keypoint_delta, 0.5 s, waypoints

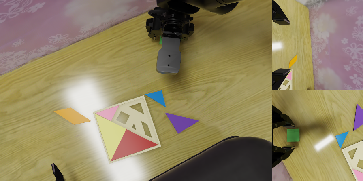R 76 1047 307, -1 100 0, -99 -1 12, 52. L -216 889 -15, -25 57 79, 95 -1 31, 107. Camera 1080, 0 99 16, 100 0 0

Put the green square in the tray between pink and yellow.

R505509504497499503506500498
